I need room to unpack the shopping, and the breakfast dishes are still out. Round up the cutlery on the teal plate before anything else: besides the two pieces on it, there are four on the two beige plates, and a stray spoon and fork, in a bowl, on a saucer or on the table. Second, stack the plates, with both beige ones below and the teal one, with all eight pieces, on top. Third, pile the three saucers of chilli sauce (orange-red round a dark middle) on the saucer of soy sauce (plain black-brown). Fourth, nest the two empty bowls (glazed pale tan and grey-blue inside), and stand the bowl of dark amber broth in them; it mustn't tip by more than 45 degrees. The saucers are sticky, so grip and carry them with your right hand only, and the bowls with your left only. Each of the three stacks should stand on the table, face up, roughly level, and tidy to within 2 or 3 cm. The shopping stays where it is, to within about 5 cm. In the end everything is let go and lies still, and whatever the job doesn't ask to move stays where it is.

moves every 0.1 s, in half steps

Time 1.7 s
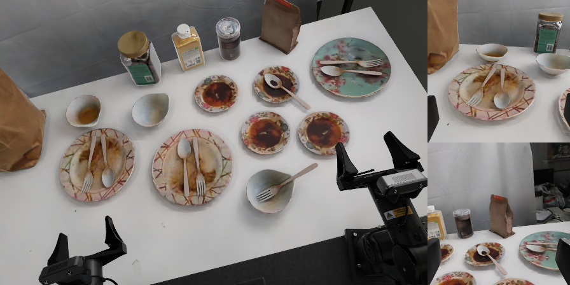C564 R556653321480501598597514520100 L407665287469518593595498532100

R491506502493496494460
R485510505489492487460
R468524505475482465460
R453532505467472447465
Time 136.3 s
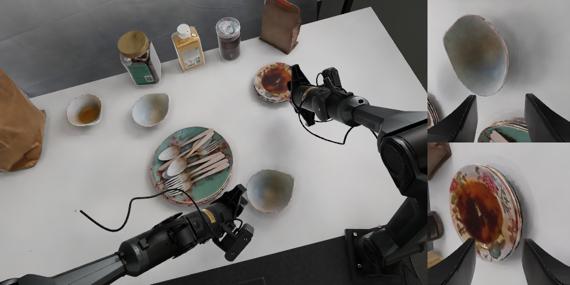C564 R531689378475574563524568431040 L496687297547579539440561448037

R534414401515500506500 L539540499490506516500
R531438411513500505500 L512528501493502511500
R524460432509502504500 L501516502496500507500
R515482462505502503500 L500508502
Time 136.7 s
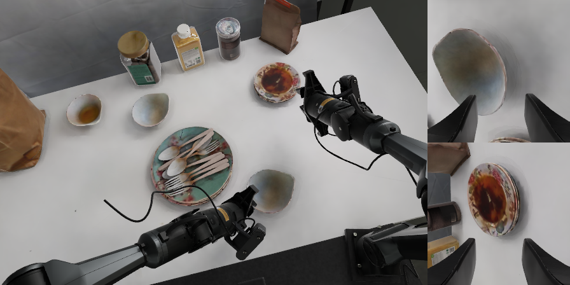C564 R535677366473567569522574436040 L499691297544583535437556447037

R509494480 L500504502
R505502489 L500504502
R504504491 L498506500
R504506491 L498504500
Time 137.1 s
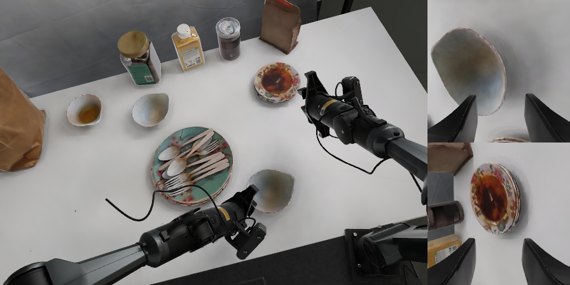C564 R535676365473567569522575437040 L499692297543583535436556446037

R504506491
R504504493
R503502495
hold
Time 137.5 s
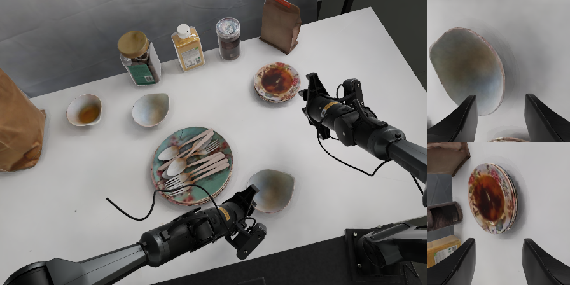C564 R536677364473567569521574436040 L499692297543583535436555446037

hold
hold
hold
L501508502
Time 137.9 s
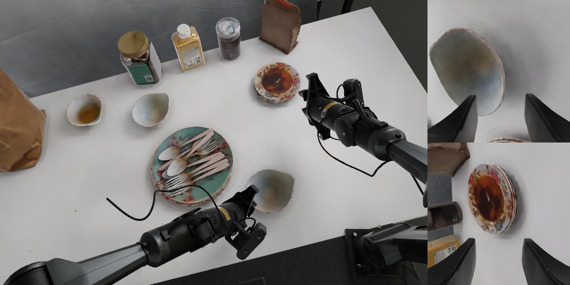C564 R536677364473567569521574436040 L499692297542584535436555446037

L503514505
L508530510
L513542515
L518548521
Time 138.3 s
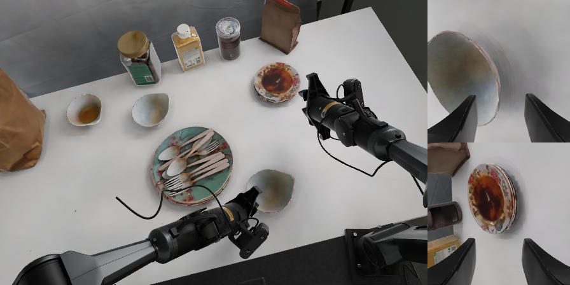C564 R536677364473567569521574436040 L501697298542584534435554446037

L519548523
L516536520
L512524517
L509508514
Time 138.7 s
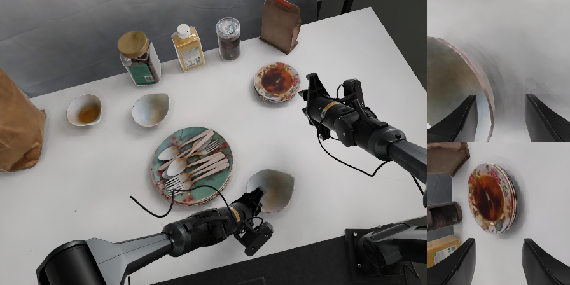C564 R536677364473567569521574436040 L503704299541585534434553447037

L505500512
L502496509
L502496509
L503496507
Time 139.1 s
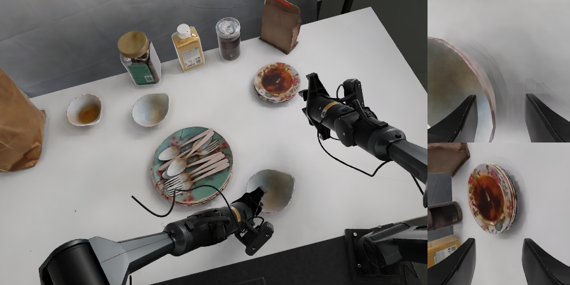C564 R536677364473567569521574436040 L503704300542584534435554447037

L501496506
L501496506
L501498504
hold
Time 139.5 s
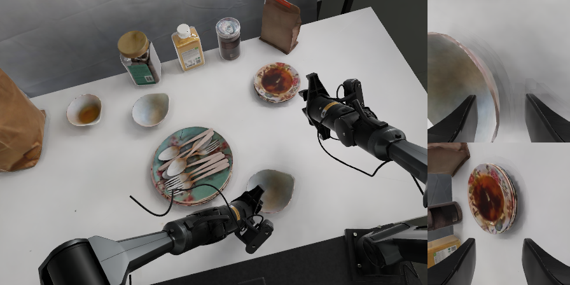C564 R536677364473567569521574436040 L503704301542584535436555446037

hold
hold
L500500500502500500463
L500500500502500500463
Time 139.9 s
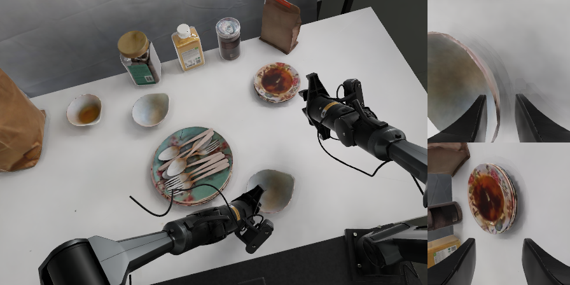C564 R536677364473567569521574436040 L503704301543583535436555446013

L500500500500500500479
hold
L495506495
L495504497
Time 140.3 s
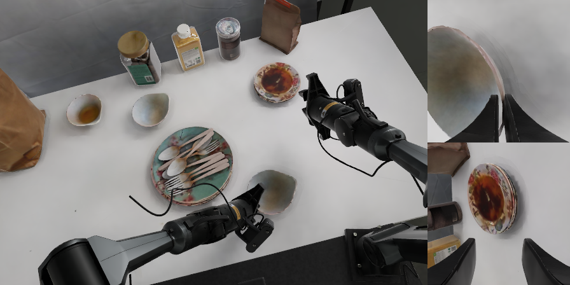C564 R536677364473567569521574436040 L504703302543583536437556447004

L498494500500500500498
L501482502502500499498
L501456504505500497498
L498432508506498493498
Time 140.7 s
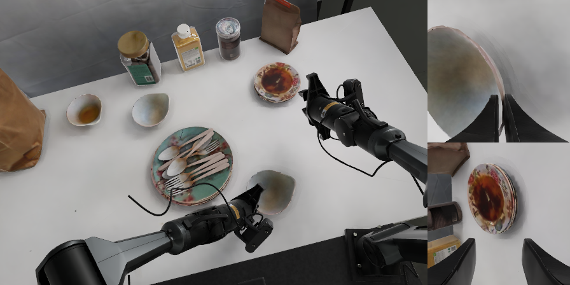C564 R536677364473567569521574436040 L503701301543583536436556447003

L493410529508492492498
L488400549506486491498
L468412581503474495498
L451428603503466497498
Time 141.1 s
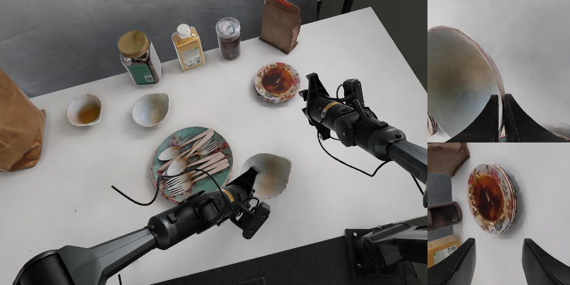C564 R536677364473567569521574436040 L500689310541581541442558443003

L435448616502462499498
L427460618502460499498
L419474614500460498498
L412484611500460498498
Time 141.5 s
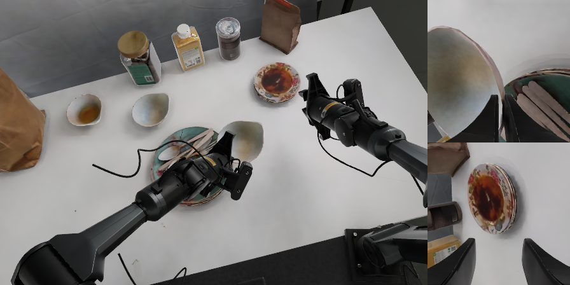C564 R536677364473567569521574436040 L488684330530581550456559432003

L405486605500462498498
L402488602500462498498
L397488597500462498498
L394490592500462498498
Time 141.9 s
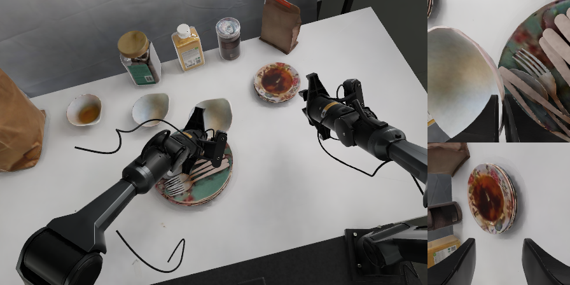C564 R536677364473567569521574436040 L471684346518582555472558423003

L387490584500462498498
L383492579501462496498
L378494572501462496498
L377496567503462497498
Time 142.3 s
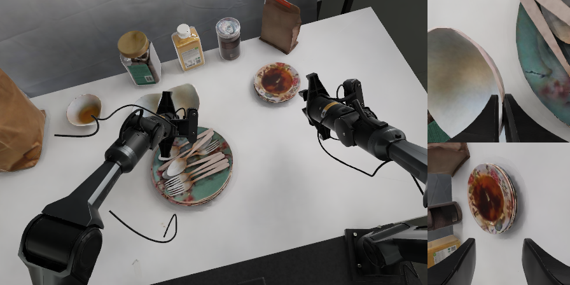C564 R536677364473567569521574436040 L451685359507582557489557419003

L379500558505466497498
L385502551507468497498
L406512541509474498498
L428516536511480498498
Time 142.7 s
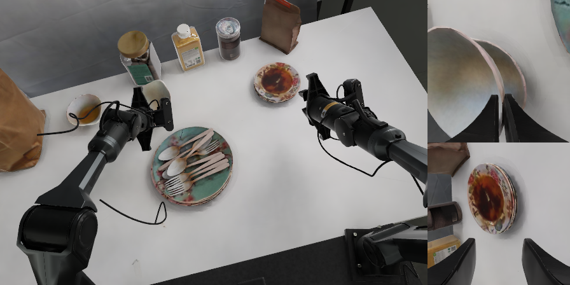C564 R536677364473567569521574436040 L432689366497582557504557418003

L459514527511488498498
L481514518508494500498
L495506511506498499498
L498498508506500499498
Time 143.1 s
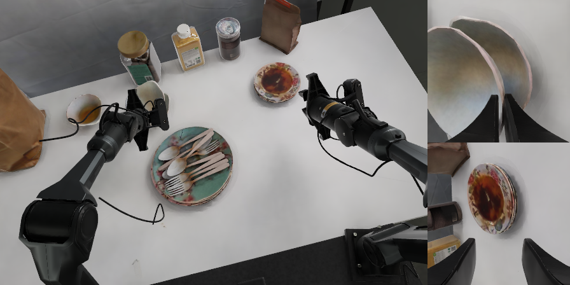C564 R536677364473567569521574436040 L429692368495581558507558419003

L500490508506500499498
L502488509
L502488509
L500488508
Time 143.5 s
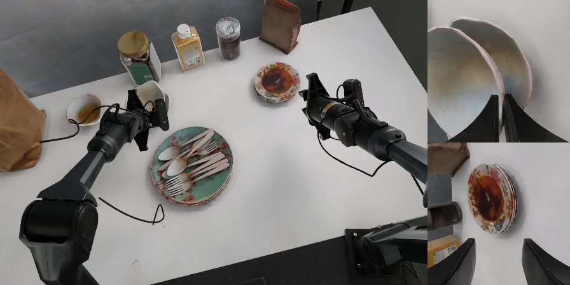C564 R536677364473567569521574436040 L429693368495581559507559419003

L501490506
L501492504
L501492502
L500494500
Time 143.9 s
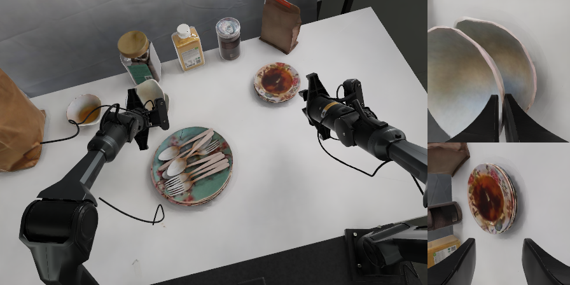C564 R536677364473567569521574436040 L429692369495580560507560420003

L500494500
L500496500
L500496500
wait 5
L500504500
L500508500
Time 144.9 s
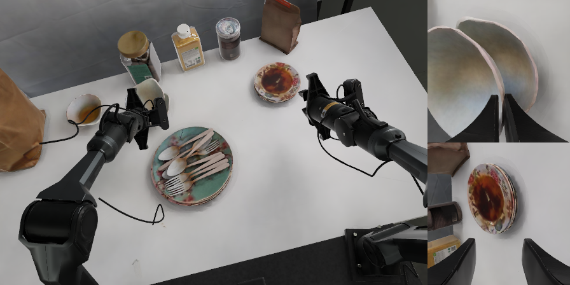C564 R536677364473567569521574436040 L429691369495580560507560421003

L500520500
L500532500
L500542500
L500550500
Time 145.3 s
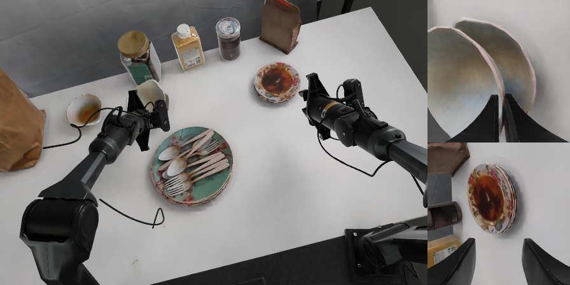C564 R536677364473567569521574436040 L429694369495579561507562421003

L500546498
L500536498
L499524498
L500516500
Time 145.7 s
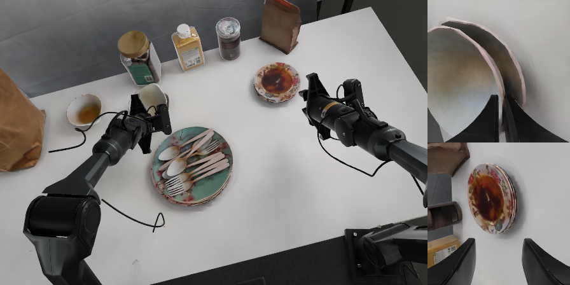C564 R536677364473567569521574436040 L429698369495579561507561421003

L500514498
L500514498
L500514498
L500512498
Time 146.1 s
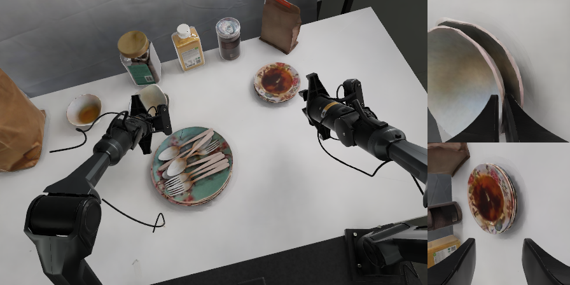C564 R536677364473567569521574436040 L429699369495579561507561421003

L498508500
hold
hold
hold
hold
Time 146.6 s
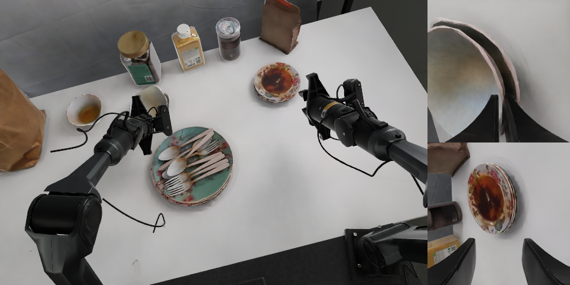C564 R536677364473567569521574436040 L429700368495580560507560421003

L501498502500500500523
L501496504500502500523
L501494506500502500515
L499498504
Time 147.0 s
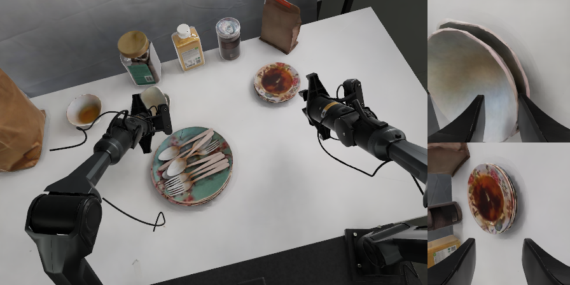C564 R536677364473567569521574436040 L429699369495579561505561421025

L497490495
L497482487
L495460476498496500500
L491442467
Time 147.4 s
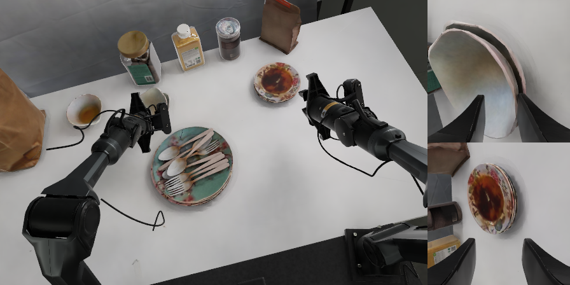C564 R536677364473567569521574436040 L429695368496579561506562421025

L467440467499472485500
L443448470501448469500
L420468475499422451500
L409482478496408437500
